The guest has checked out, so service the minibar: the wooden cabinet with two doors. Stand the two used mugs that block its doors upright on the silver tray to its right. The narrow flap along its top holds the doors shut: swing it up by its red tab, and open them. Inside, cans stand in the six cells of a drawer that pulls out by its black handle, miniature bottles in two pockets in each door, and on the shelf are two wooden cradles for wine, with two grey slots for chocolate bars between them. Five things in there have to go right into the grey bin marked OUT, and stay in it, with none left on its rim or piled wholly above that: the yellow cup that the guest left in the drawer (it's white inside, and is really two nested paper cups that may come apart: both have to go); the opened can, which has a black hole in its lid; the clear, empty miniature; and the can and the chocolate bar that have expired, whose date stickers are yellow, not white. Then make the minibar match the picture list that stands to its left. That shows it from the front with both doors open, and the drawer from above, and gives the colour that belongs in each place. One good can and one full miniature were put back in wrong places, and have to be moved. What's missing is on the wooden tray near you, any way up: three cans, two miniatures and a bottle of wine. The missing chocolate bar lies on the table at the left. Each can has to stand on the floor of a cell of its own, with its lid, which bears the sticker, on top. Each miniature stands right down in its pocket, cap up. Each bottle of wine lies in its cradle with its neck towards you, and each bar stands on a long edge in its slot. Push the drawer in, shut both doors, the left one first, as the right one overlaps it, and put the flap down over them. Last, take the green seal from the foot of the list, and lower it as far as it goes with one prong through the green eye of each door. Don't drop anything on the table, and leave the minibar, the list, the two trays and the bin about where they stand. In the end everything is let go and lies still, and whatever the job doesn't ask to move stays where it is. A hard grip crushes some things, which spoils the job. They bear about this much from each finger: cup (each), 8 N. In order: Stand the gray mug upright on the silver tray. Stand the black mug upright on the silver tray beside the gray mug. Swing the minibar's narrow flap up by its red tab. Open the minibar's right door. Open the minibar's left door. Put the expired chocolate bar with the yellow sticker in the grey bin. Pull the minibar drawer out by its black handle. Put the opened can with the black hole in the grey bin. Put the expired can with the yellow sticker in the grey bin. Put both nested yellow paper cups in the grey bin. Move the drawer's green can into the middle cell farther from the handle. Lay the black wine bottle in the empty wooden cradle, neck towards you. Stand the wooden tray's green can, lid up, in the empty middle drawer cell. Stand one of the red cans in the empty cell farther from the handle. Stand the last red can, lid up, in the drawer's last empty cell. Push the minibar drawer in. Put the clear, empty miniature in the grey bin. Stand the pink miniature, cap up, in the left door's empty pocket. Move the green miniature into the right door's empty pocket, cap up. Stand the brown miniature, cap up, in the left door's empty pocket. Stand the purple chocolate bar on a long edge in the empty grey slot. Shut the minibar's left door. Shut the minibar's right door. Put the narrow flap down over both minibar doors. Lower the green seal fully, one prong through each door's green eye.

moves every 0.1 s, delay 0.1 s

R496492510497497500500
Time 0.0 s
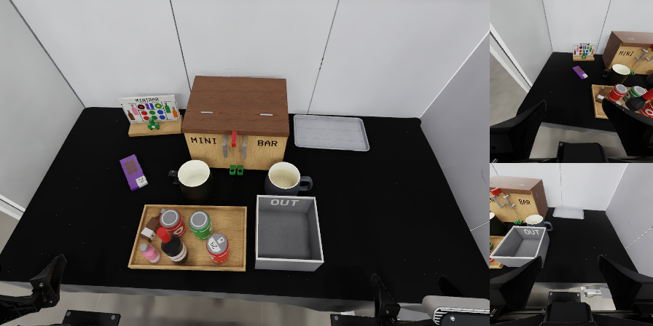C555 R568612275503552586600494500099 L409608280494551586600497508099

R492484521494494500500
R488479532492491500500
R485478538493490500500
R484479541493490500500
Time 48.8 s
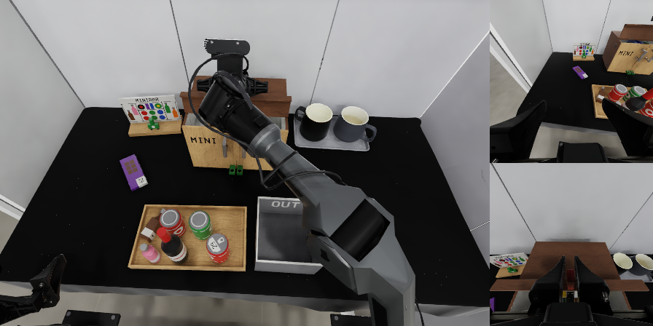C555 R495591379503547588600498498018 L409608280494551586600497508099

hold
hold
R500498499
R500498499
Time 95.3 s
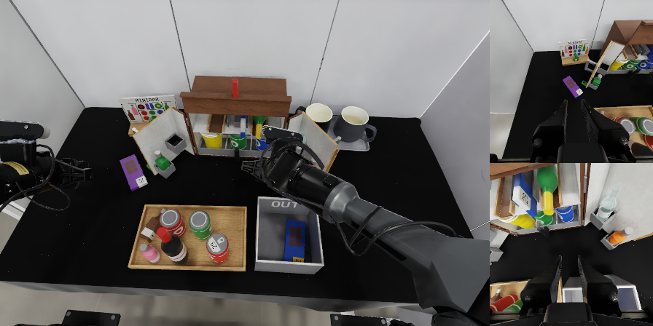C555 R514629340495582558599514490027 L415603326503572570600500495023

R466508531509493493500
R468509527509493494500
R471508523507494496500
R475506518506495497500
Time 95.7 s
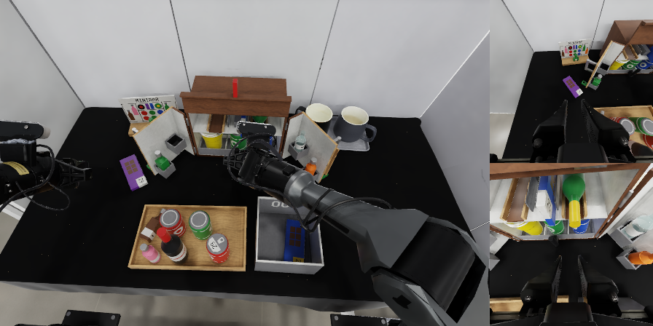C555 R505633350498577564600505497027 L415603326503572570600500495023

R478504514505495497500
R483502510505496498500
R485502508504496499500
R487501507503497499500
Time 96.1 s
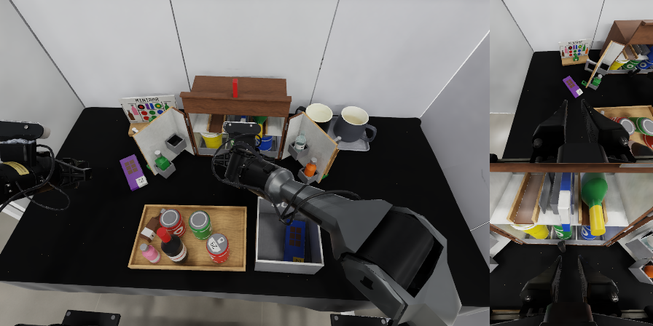C555 R499635355498574567600501501027 L415603326503572570600500495023

R488501506503497499500
R489501504503497499500
R490501504503497499500
R489501504502497500500
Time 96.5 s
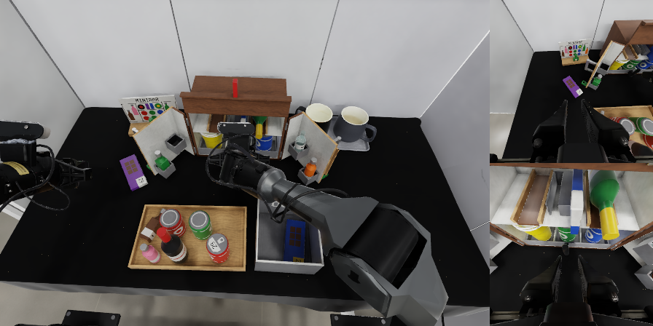C555 R497637357498573568600500503027 L415603326503572570600500495023

R490500504502497500500
R492498502
R494497501
R495497500
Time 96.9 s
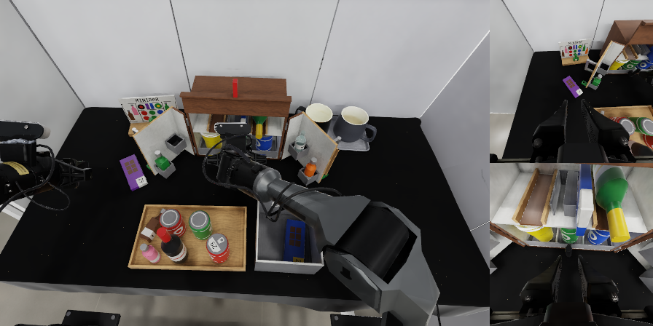C555 R495638358498572569600499504027 L415603326503572570600500495023

R496498500
R496498499
R496498499
R497498499
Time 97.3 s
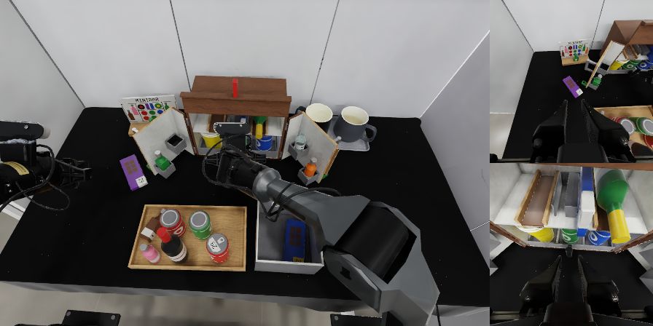C555 R495637359497572569600499505027 L415603326503572570600500495023

R498499500
hold
hold
hold
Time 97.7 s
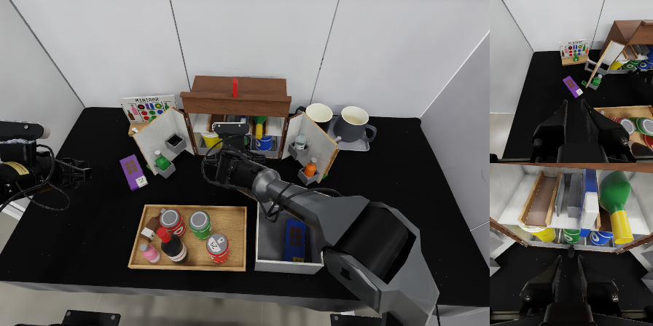C555 R494637359496572570600499506027 L415603326503572570600500495023

R501505506
R501509510
R501512513
R503510512
R504507512
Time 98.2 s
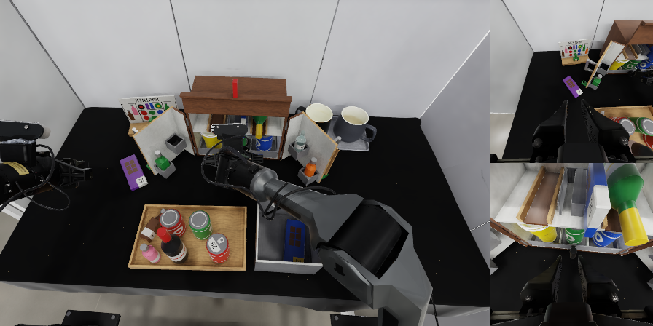C555 R493640360496572569600499507027 L415603326503572570600500495023

R503506511
R502505511
R503506511
R503506511
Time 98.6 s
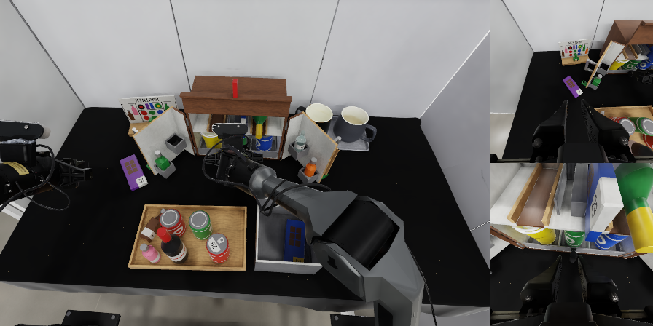C555 R493642363496572569600499507027 L415603326503572570600500495023

R503506510501502501500
R503504508
R503502506
R504500505500501501491
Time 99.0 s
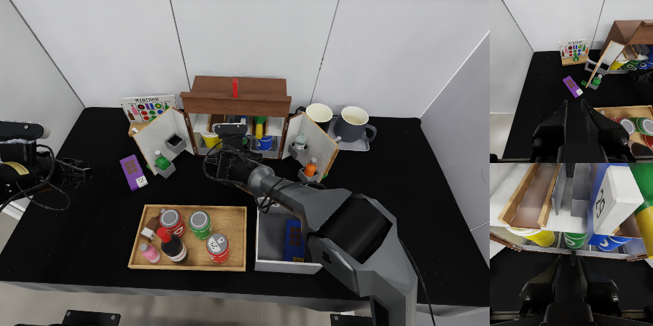C555 R493644364496571570600499507027 L415603326503572570600500495023

R504500504500501500491
R504500504500501500484
R501500502500501501486
R499500501500500501489
